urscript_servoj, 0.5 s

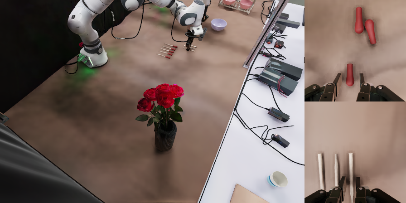R joints 25 51 20 -84 -20 131 47, 529 -51 16, -2 1 -100, 9 -100 -1, 21. L joints 17 28 -38 -133 36 152 57, 469 328 15, -1 0 -100, -96 26 1, 36. Camera 847 -1140 869, -29 48 -83, 86 51 0
servoj([0.4397, 0.8881, 0.3477, -1.4727, -0.3448, 2.2929, 0.8211]) # right
rq_move(194) # right
servoj([0.3030, 0.4923, -0.6604, -2.3198, 0.6261, 2.6523, 0.9892]) # left
rq_move(151) # left

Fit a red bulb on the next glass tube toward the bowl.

servoj([0.4418, 0.8893, 0.3442, -1.4693, -0.3583, 2.2927, 0.8352]) # right
servoj([0.3030, 0.4928, -0.6601, -2.3198, 0.6299, 2.6548, 0.9886]) # left
